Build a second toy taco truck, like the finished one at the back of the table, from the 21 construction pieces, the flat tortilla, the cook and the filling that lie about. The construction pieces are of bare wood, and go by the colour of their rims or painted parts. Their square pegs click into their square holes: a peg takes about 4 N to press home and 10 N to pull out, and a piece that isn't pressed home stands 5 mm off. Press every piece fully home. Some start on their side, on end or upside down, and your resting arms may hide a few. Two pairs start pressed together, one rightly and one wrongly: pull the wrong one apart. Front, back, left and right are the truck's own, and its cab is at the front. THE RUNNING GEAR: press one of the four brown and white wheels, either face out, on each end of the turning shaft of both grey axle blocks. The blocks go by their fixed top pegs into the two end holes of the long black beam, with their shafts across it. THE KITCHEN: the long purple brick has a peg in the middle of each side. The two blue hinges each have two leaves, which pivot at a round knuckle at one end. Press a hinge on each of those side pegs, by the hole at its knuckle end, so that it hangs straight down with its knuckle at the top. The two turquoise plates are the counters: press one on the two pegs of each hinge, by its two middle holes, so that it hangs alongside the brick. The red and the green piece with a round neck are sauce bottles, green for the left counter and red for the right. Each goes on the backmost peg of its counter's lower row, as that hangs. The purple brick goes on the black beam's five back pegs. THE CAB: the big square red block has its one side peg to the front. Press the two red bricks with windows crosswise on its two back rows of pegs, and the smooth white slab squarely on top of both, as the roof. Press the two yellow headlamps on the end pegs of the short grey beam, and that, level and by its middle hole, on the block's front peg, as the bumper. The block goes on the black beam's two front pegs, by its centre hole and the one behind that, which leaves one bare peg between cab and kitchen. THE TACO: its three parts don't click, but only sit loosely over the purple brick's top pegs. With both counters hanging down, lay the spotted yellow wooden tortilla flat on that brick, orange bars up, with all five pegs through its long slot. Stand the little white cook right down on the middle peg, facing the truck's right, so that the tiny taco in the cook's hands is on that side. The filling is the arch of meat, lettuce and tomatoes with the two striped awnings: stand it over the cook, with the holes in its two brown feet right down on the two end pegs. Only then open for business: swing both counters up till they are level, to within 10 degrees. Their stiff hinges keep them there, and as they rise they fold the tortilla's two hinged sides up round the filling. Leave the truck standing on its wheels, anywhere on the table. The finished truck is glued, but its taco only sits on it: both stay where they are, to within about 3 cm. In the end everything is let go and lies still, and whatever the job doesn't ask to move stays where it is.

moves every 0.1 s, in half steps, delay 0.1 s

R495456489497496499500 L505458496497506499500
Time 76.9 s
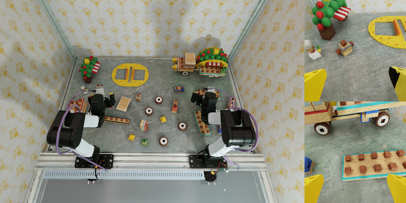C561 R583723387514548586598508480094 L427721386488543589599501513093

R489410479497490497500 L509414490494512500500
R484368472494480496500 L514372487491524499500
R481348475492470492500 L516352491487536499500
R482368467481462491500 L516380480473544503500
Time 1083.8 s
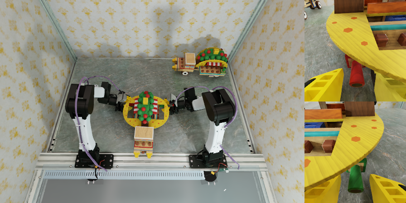C561 R518729369406533506507502600041 L472730372594533492493497400040

R501498502500500500495 L500500500501500502495
R501498502500500500495 L500502500499500503495
R500498500500500500495 L500502500501500502495
R500498500500500500495 L498502501501500502495
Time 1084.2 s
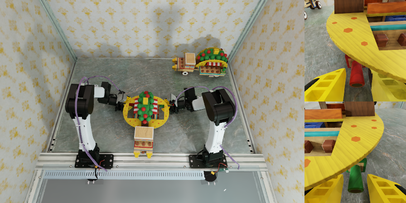C561 R518729369406533506507502600034 L472730372594533492493497400033

R500498500500500500495 L500502500501500502495
R500498500500500500495 L500502500501500502495
R500498500500500500495 L500502500499500503495
R500498500500500500495 L500502500499500503495
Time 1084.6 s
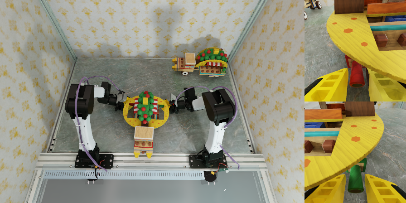C561 R518729369406533506507502600027 L472730372594533493493497400026

R500498500500500500495 L500502500498500501495
R500498500500500500495 L500502500498500501495
R500498500500500500495 L500502500500500500495
R500498500500500500495 L500502500500500500495
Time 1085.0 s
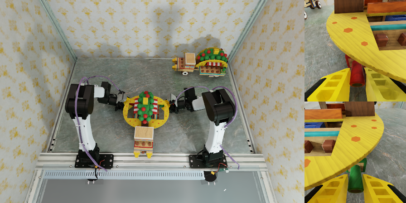C561 R518729369406533506507502600020 L472730372594533493493498400019

R500498500500500500495 L500500500500500500495
R500498500500498500495 L500500500500500500495
R500498500500498500495 L500500500500500500495
R500498500500498500495 L500500500500500500509
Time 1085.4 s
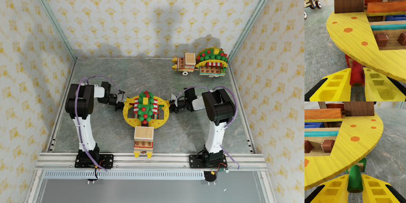C561 R518729370406533506507502600017 L472730372594534493493498400016

R499498498501500502509
hold
hold
hold
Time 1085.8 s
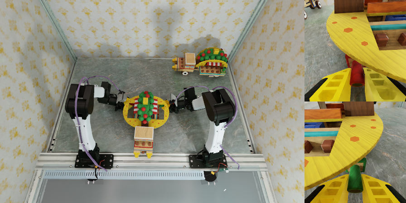C561 R518729370406533506507502600017 L472730372594534493493498400016

R504492498502500499500 L496494500499500503500
R508484499501500497500 L492486501
R510476498502500495500 L489478500500500506500
R512468497501498493500 L487470501499500507500
R511462500501500493500 L488464503500500506500
R512458502502498495500 L488458503500500504500
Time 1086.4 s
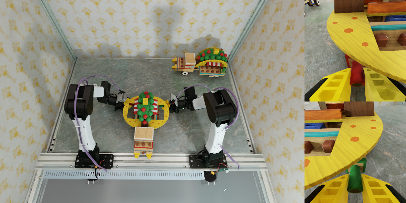C561 R518728369407536505507503600017 L471729372592537492493497400017

R512452502503498497500 L489454505501500502500
R510448502503498497500 L492448506503500501500
R509446505506498498500 L492444508502500499500
R507442506506498498500 L495440509504498498500
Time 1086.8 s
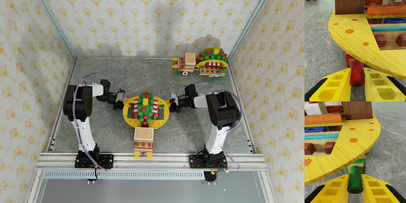C561 R520726368409541504507505600017 L470727371590543491492495400017

R502440506508498499500 L499438507
R500438506508498499500 L501436508504498494500
R496436506509498501500 L505434507502500495500
R492436508511496500500 L508434508
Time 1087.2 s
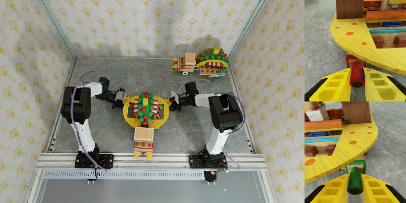C561 R520723368411545505508506599017 L469723372588548492492497400017

R490434507511496500500 L511434506500498494500
R488434507511496500500 L511436506500498496500
R484432504511494500500 L516436502
R480432504512494502500 L520436500498500494500
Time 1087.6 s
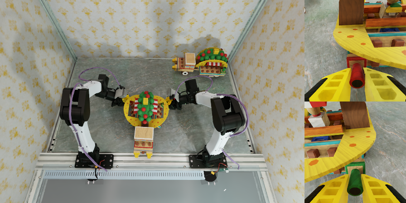C561 R521719369413549505510507599017 L469719373586551493493498400017

R475432502512494502500 L523436499498500494500
R473430503512492503500 L528434499500500494500
R468428501512492503500 L532434499499502492500
R465428500512492503500 L536434498500502489500
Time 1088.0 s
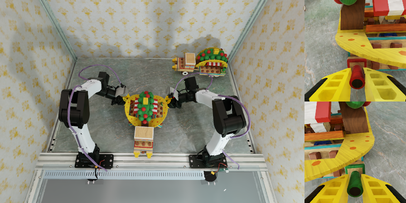C561 R520716370415553506511506599017 L469716373583555494495497400017

R462432499510492502500 L539436499500502489500
R462440499507494501500 L542436495500502489500
R464450498504496500500 L546438496500504489500
R464456496504496498500 L548440495500506489500
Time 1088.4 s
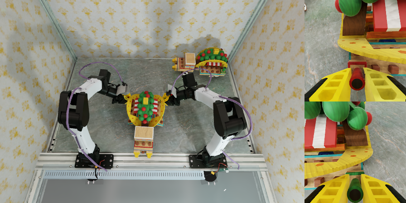C561 R517710370416553506509503600017 L471712373581558495496497400017

R462456497505496496500 L550444494498506490500
R461460495505496496500 L551450492499506492500
R464466491 L547458489497504493500
R470472491500498496500 L543466488498504494500
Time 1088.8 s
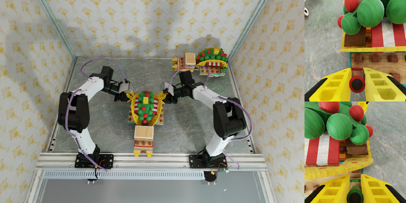C561 R513706371416555505507501600016 L475707373581559495495498400017

R476474495 L538474493498504496500
R482476499 L528480499
R487480501 L520486502
R494484502 L514488503
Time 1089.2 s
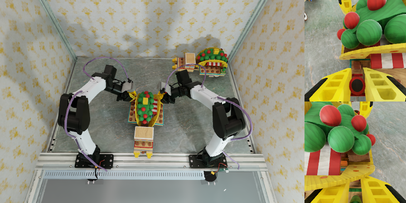C561 R510705370417556504506502600016 L479704372581559494495497400016

R493482503 L514488503
R493482503 L514488503
R493482503 L514488503
R493482503 L513488501
